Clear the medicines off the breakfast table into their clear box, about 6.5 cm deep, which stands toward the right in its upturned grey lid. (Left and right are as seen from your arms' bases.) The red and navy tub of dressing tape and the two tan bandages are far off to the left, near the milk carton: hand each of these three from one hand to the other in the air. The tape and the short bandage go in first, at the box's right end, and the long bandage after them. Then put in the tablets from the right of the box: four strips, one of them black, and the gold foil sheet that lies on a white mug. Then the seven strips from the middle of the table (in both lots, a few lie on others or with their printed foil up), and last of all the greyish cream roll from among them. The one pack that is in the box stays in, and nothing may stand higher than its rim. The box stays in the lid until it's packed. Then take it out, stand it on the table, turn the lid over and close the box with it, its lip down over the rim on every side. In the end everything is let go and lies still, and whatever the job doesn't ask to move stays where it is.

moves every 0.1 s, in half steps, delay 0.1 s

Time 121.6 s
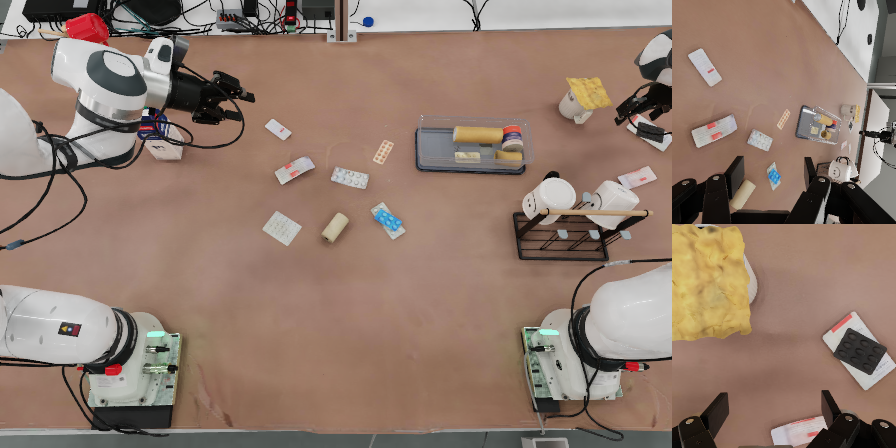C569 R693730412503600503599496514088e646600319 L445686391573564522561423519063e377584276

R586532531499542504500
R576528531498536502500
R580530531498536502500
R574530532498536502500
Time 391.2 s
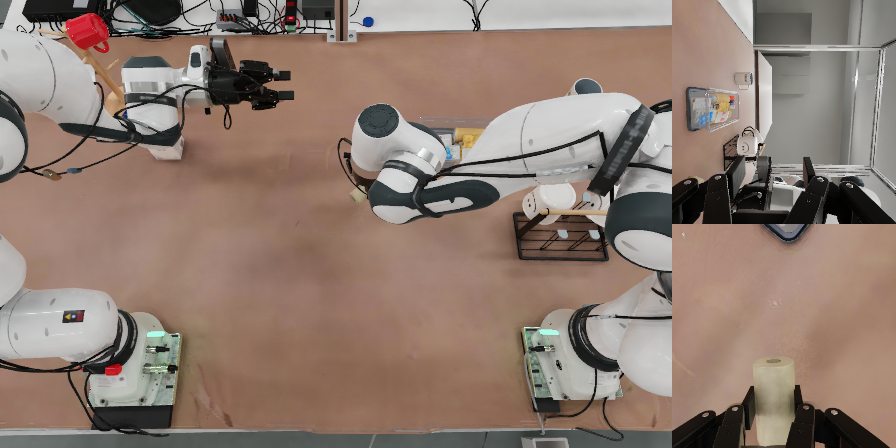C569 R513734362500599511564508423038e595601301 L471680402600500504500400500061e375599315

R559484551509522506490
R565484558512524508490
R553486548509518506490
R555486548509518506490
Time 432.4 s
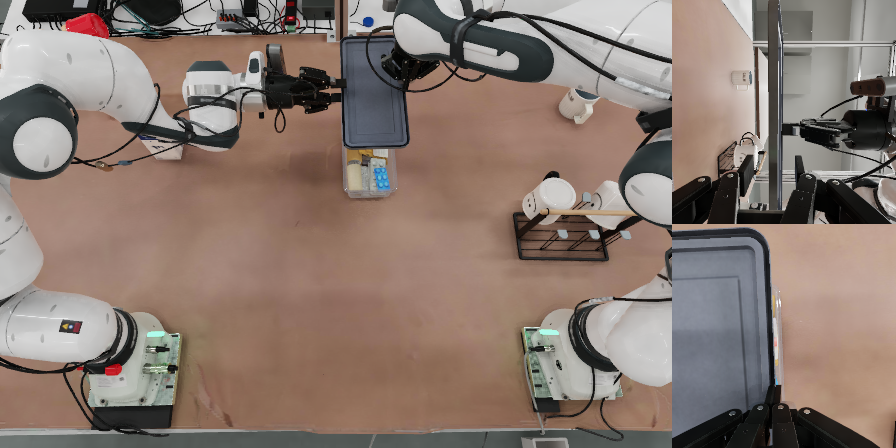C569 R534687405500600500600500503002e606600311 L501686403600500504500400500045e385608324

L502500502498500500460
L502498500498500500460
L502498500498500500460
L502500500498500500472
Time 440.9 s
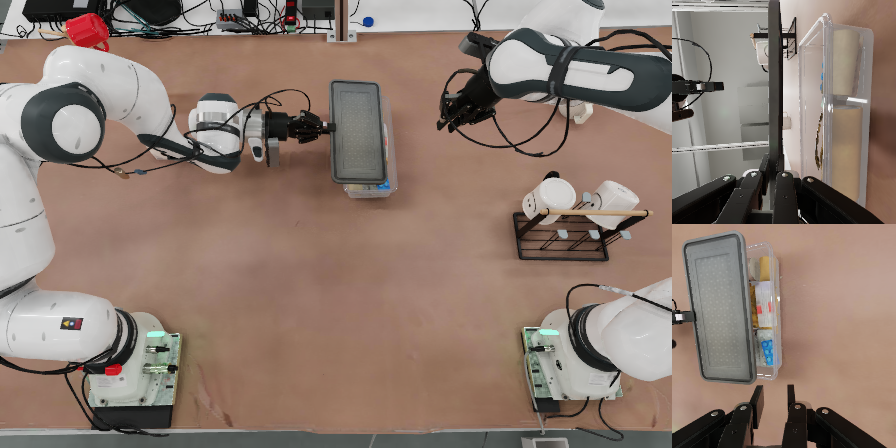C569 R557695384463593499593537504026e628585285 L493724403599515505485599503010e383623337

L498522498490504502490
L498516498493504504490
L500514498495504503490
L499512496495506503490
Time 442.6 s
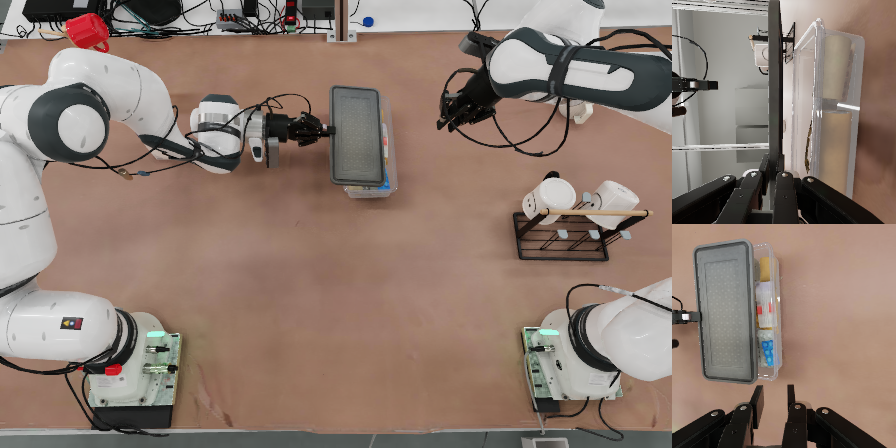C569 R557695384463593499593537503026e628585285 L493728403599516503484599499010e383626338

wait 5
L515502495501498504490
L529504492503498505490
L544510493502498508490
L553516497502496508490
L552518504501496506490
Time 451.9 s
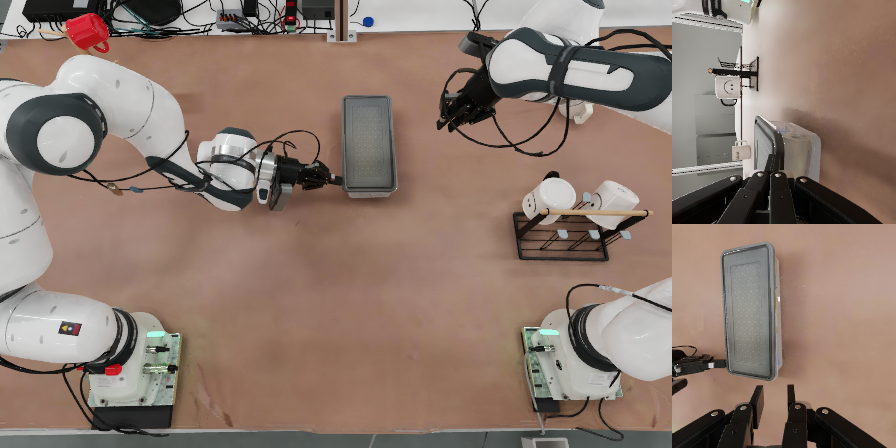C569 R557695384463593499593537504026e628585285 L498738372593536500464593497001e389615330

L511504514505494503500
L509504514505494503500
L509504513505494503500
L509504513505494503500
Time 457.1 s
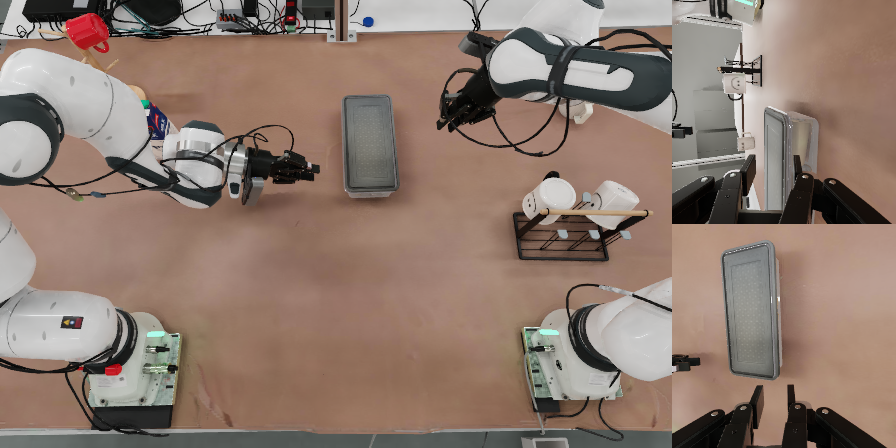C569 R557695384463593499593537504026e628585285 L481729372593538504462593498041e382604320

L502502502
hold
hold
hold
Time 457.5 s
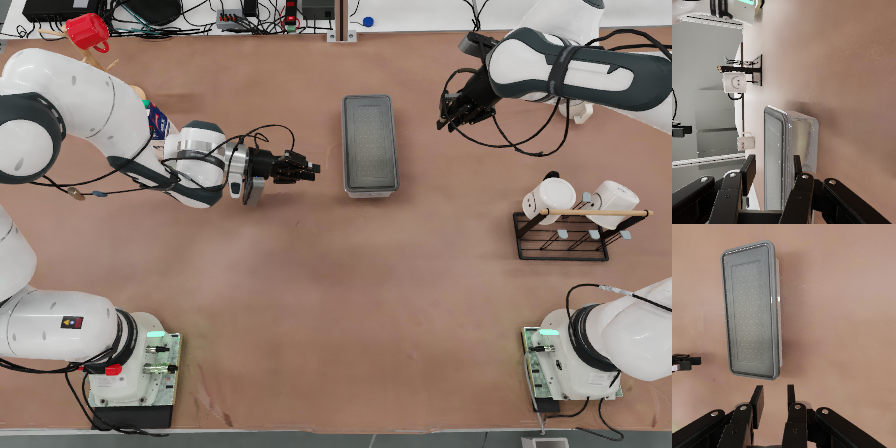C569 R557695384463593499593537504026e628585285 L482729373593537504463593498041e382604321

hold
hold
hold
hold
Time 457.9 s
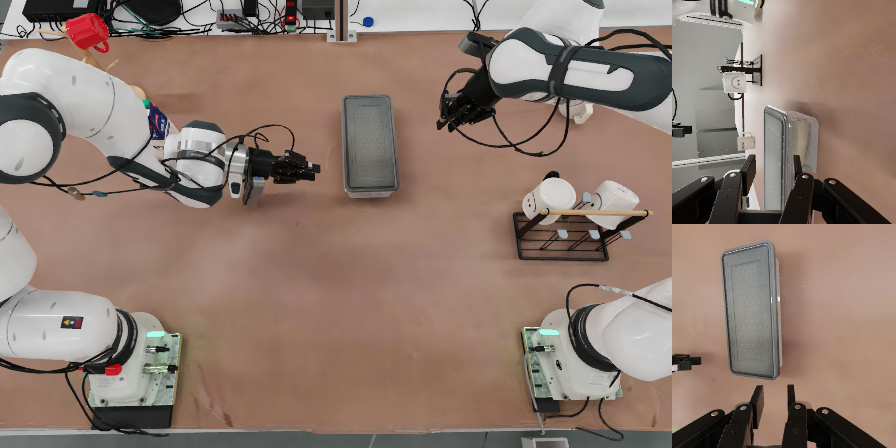C569 R557695384463593499593537504026e628585285 L482729373593537504463593498041e382604321

hold
hold
hold
hold
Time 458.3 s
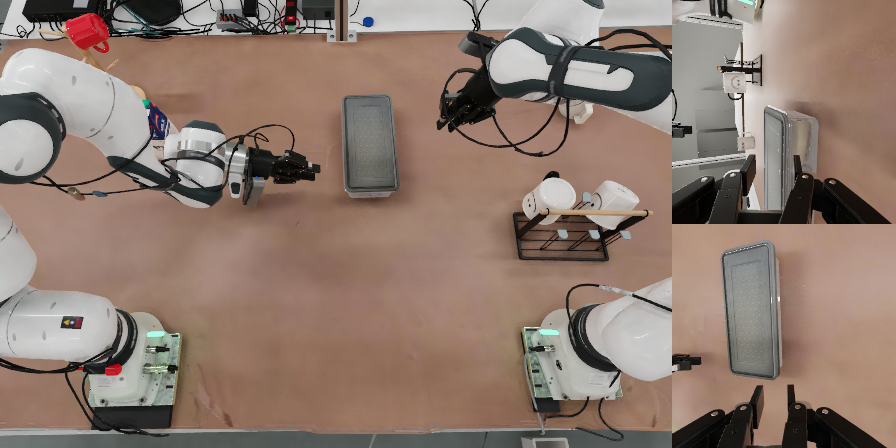C569 R557695384463593499593537504026e628585285 L482729373593537504463593498041e382604321

done
